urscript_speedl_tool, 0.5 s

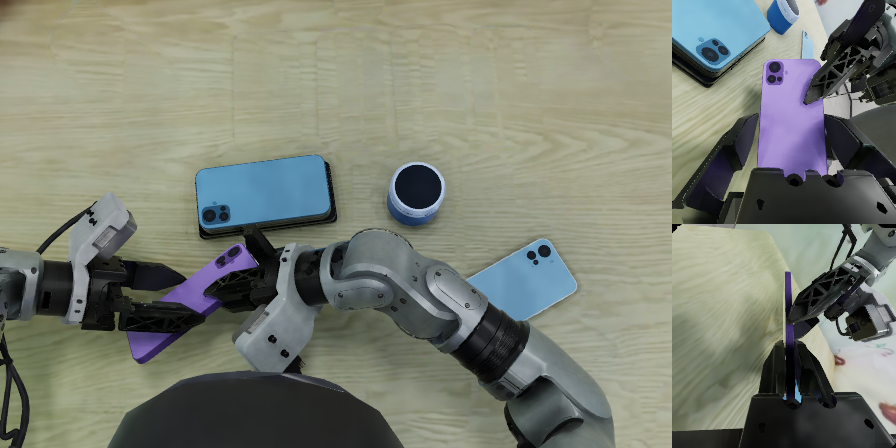R -113 607 93, -86 52 -5, -46 -70 55, 8. L -148 617 91, 86 51 0, 41 -69 -59, 72. Camera 705, 0 97 26, 100 0 0

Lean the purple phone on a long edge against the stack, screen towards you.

speedl(in_tool([0.000, 0.000, 0.001, 0.00, 0.00, 0.00]), a=5) # right
rq_move(255) # right
speedl(in_tool([0.002, 0.001, 0.000, 0.00, 0.00, 0.01]), a=5) # left
rq_move(0) # left
